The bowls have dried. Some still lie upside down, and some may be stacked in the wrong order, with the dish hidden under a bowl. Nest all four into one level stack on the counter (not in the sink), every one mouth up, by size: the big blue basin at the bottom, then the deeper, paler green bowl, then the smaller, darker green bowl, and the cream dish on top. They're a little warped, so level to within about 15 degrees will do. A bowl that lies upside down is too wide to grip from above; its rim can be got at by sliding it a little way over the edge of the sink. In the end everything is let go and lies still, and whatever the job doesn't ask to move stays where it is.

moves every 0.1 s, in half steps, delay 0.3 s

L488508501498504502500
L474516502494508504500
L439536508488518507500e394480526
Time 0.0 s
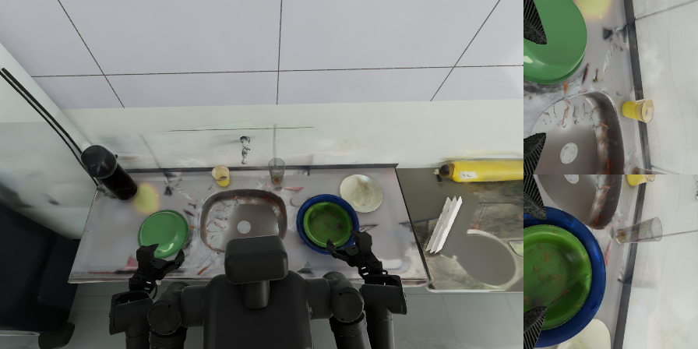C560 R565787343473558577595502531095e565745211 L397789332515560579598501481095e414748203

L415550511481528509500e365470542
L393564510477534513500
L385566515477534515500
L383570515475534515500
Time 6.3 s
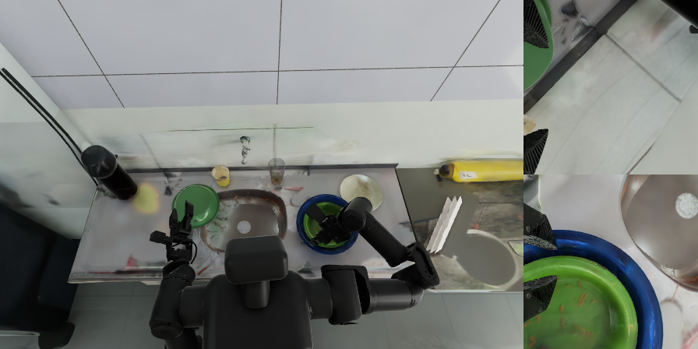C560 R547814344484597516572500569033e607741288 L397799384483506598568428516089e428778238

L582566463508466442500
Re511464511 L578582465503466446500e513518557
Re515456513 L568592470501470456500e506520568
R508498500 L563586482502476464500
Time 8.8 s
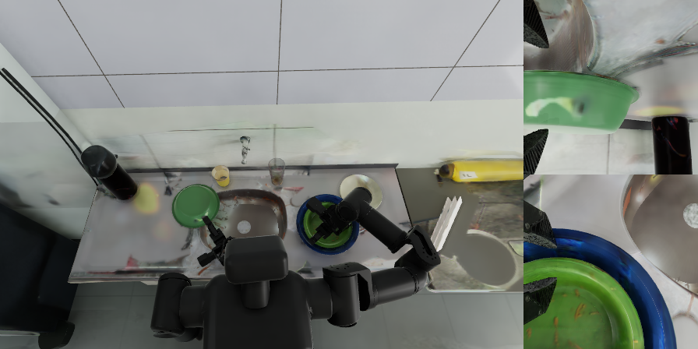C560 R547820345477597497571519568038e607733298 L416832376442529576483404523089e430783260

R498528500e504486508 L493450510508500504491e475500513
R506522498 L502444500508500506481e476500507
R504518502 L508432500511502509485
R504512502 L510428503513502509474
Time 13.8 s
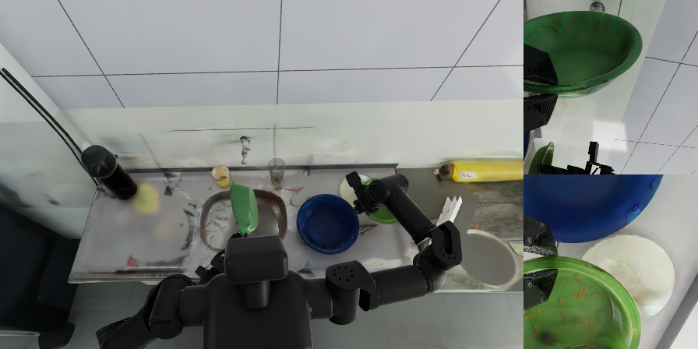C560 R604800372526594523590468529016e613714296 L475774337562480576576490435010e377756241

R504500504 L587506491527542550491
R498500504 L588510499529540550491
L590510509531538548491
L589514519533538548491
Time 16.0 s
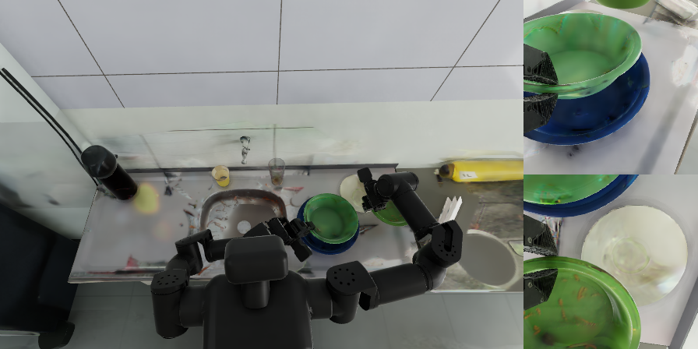C560 R611800374527594519593469521016e613713298 L543802350559576528436565459010e423767311

L498566494
L496568498
L496554496
L496542496
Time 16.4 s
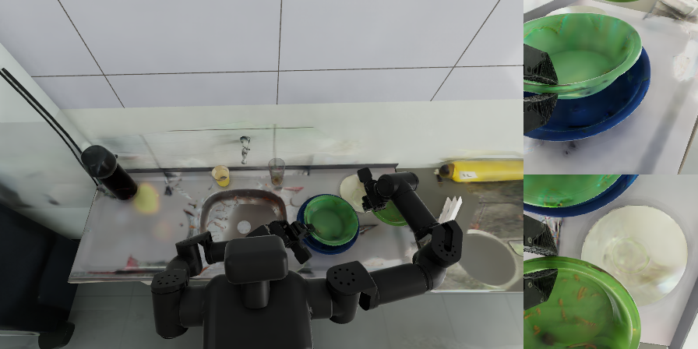C560 R611801374527594519593469521016e613713298 L543808350559575529436566460010e423768310

L496530498500500502507
L496520498
L498508498500500500514
L500502500498500500507
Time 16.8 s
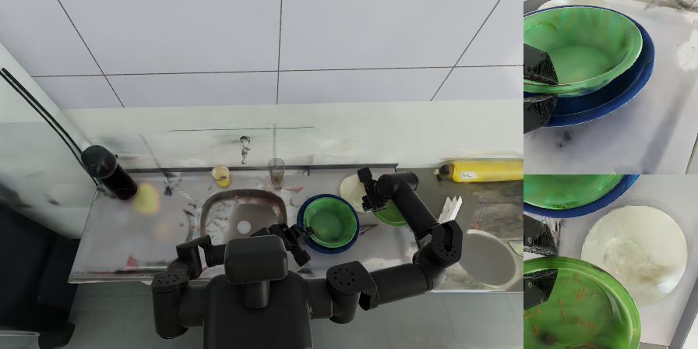C560 R611801374527594519593469521016e613713298 L544816350560575529437566460011e422770308

L494498496498500500512e494494508
L485498491498498502508e486494507
L471488482500500502509
L461482476500500502505
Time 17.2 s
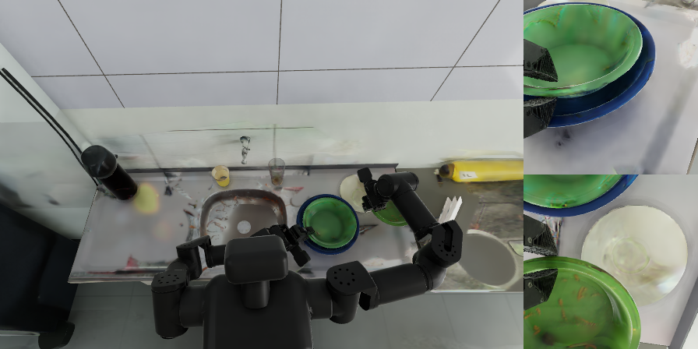C560 R611801374527594519593469521016e613713298 L544817350560575529437566460018e422770307

L463462478500500500508
L469444478500500500506
L481444487500500498508
L488454495500500498505
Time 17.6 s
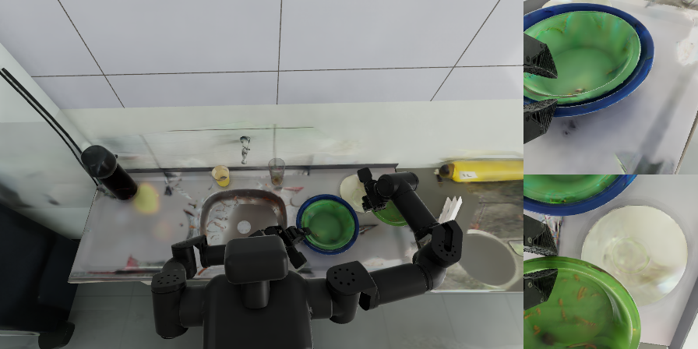C560 R611801374527594519593469521016e613713298 L538813347559575529436565459027e417769308

L492478500
L498492502
L498502502
hold
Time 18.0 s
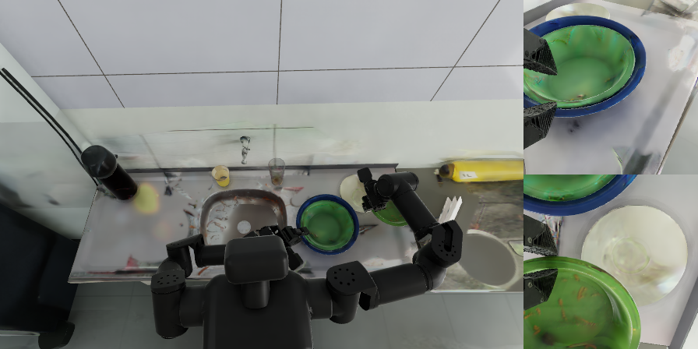C560 R611801374527594519593469521016e613712298 L535804344559575529436566460034e414768308

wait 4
R488498495500496500490 L484498507
R477496491500494498490 L469496512
R449492477500488498490 L436488528
R428490466498482498490 L411482539
R413492455498478498490 L387476553
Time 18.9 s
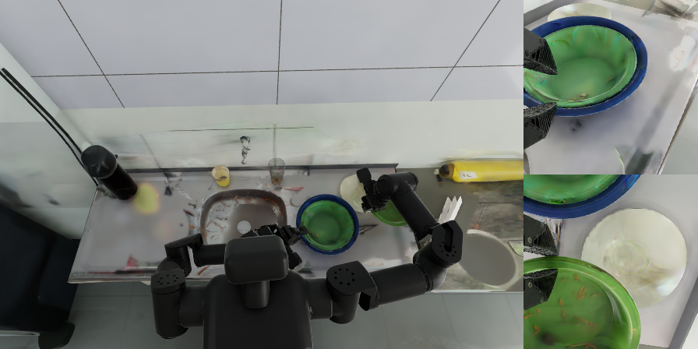C560 R609800373527594520593469522016e613712297 L532804345559576529436565459035e411767308

R407494454498478496490 L381474553
R403498450496476496490 L374474556
R399502454496476498490 L374474556
R395504454498476498490 L382474555e422450461
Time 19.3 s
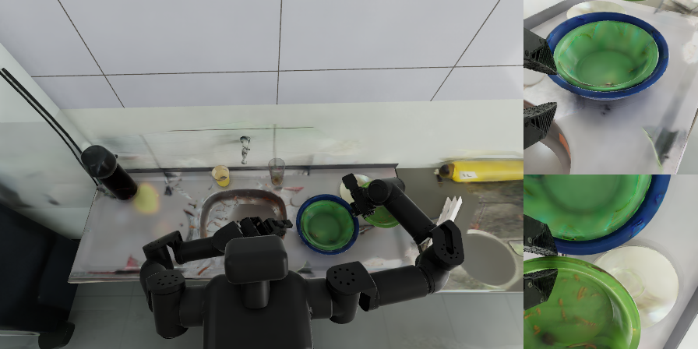C560 R594798367526594523589467533016e613712296 L514801352559576528436565459035e395760306

R395508454498474498490 L391478551e438456462
R395512452496474498490 L422488537
R395514452496476498490 L446492527
R401524454496476500490 L479494509
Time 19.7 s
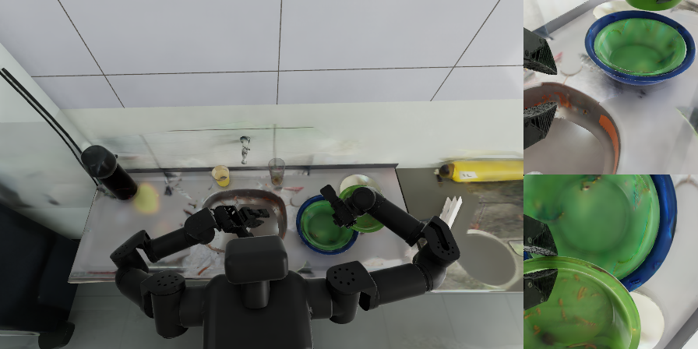C560 R575797357525593526582466547016e612714298 L491796361560575528436566460035e378750300

R404534456496476500490 L492498506
R430548468498482500490
R446562473498486500490
R473564482498494500490e483518521
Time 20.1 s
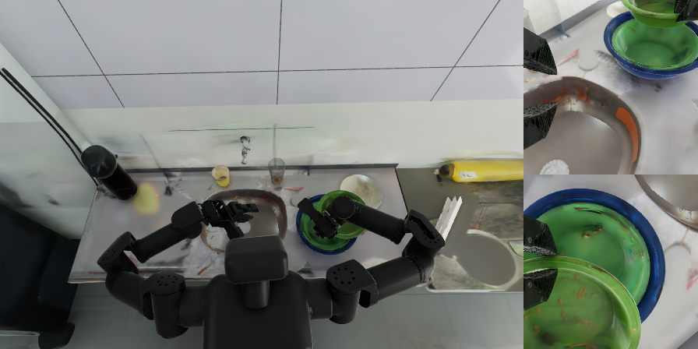C560 R555800349522593528573465559016e608720305 L481795366559575529436565459035e372745297

R487566487e487510515
R500546500
R500536500
R498526496
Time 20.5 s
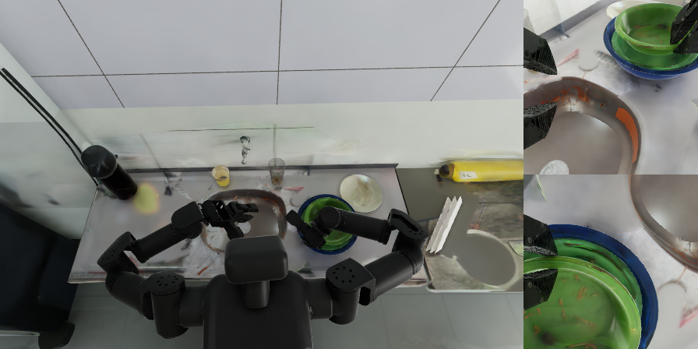C560 R546812345520594529568466565016e604727310 L481795366559575529437566459035e372745297

R500518496
R498510498
R500506498e498494508
R500504498e498494508
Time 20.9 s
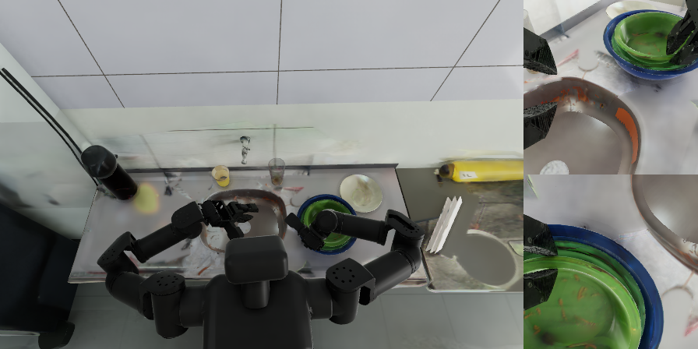C560 R546818345520594529568465565016e603728311 L481795366559575529437566459035e372745297

hold
hold
hold
hold
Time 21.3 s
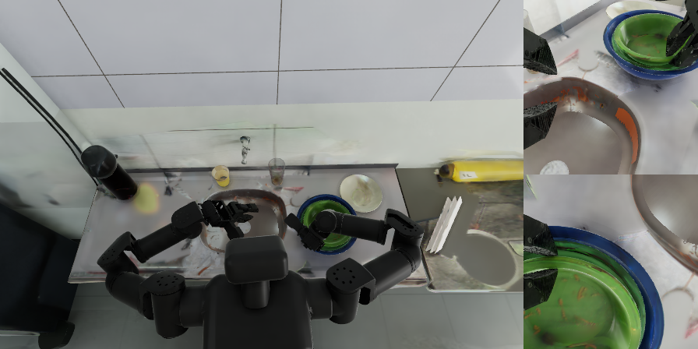C560 R546818345520594529568466565016e602727312 L481795366559575529437566459035e372745297

R500502498
R498502496498500498514
R498502496498500498508
R498500494500500500519
R494498492498500502514e502484506
R495480490498498502513e504476508
R497462490498498500508
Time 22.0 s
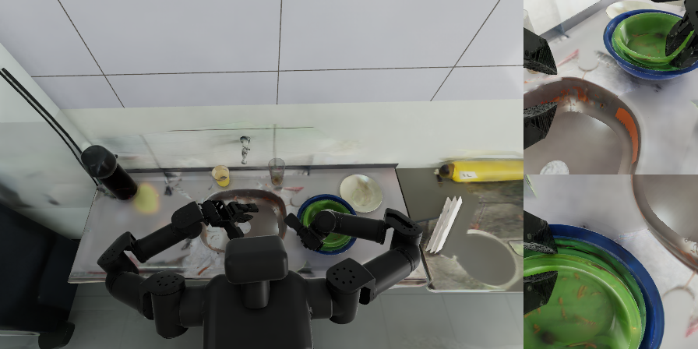C560 R547818345521593530568464564023e602727312 L481795366559575529437566459035e372745297

R512446505504494500500
R525440518508488498500
R544450527512484497500
R554466529512480497500
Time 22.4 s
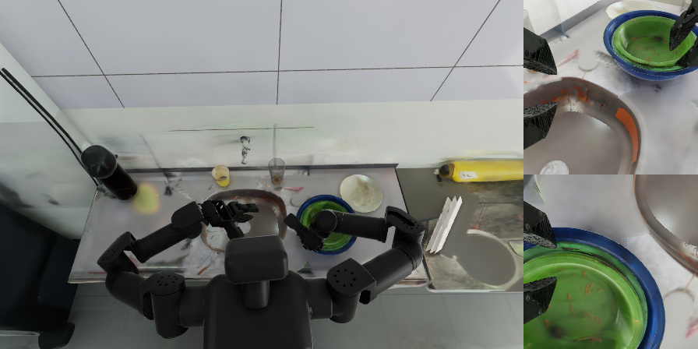C560 R546814343520594528567466566037e603724312 L481795366559575529437566459035e372745297

R568478532514476495500
R570484534514476495500
R567488526512478495500
R559488520512480495500
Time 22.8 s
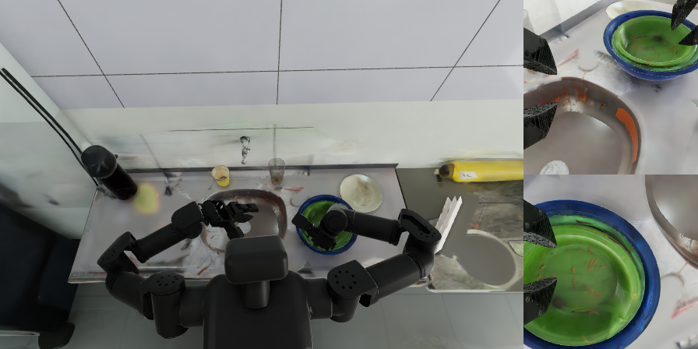C560 R555807348518591538556459572038e609717305 L481795366559575529437566459035e372745297

R555490515510482495500
R555494511508482496500
R557494512508480496500
R562496510508480494500
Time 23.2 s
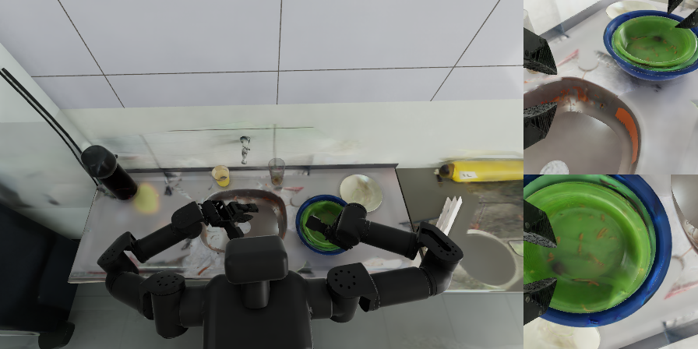C560 R568805355514586549542450576038e615711291 L481795366559575529437566459035e372745297

R564500506508482494500
R566504508508482494500
R579506513508478494500
R585508517510476493500
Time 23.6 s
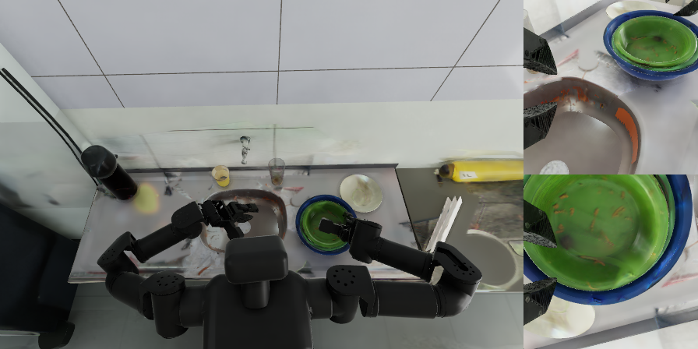C560 R578803361507581558529443577038e617704275 L481795366559575529437566459035e372745297

R599518518511476491500
R593526524512474493500
R600540528515474491500e502506528
R598550532515470491500e505528548
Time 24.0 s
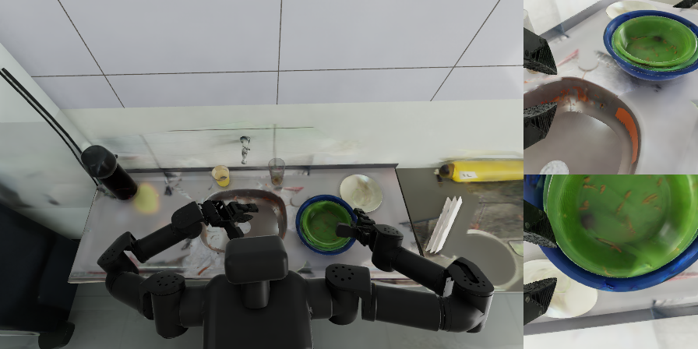C560 R591803366498575566512435575038e617697265 L481795366559575529437566459035e372745297

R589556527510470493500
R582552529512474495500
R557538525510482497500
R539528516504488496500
